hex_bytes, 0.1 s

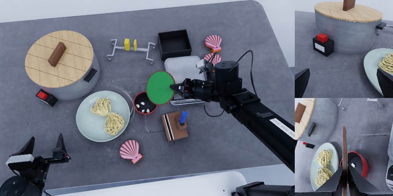R 75 628 313, -79 48 37, 59 75 29, 6. L -333 657 148, -5 26 96, 99 -10 8, 88. Camera 763, -2 92 40, 100 2 0

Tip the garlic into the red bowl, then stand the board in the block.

7B37A57B06D57777C3FFF800800800800800800000
